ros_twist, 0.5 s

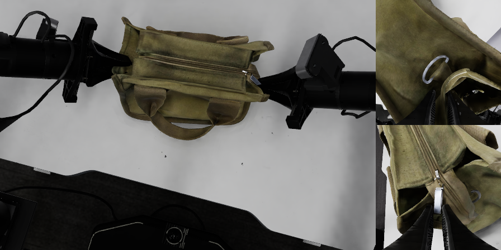R 331 -94 168, -4 84 -54, 93 -17 -33, 7. L 300 141 178, 34 -77 -54, 71 -17 68, 11. Camera 101 -28 863, 19 5 -98, 27 -96 0

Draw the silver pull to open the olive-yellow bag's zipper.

right_twist: {linear: {x: 0.005, y: -0.032, z: -0.002}, angular: {x: -0.17, y: 0.02, z: 0.07}}
right_gripper: {position: 0.004}
left_twist: {linear: {x: 0.000, y: 0.000, z: 0.000}, angular: {x: 0.00, y: 0.00, z: 0.00}}
left_gripper: {position: 0.000}
